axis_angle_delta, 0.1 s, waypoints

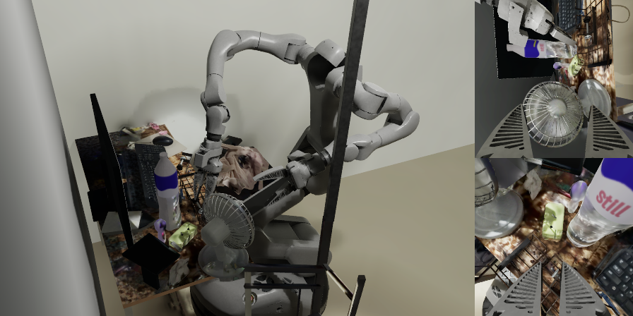R 538 63 100, 30 23 -93, 70 -71 5, 34. L 369 258 229, 94 -1 -34, -34 5 -94, 119. Camera 881 1421 1241, -28 -78 -56, -94 34 0

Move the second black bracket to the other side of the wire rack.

right position: -0.9 -2.5 -0.1; rotation: -0.15 0.06 0.99 13.3; gripper: 4.3
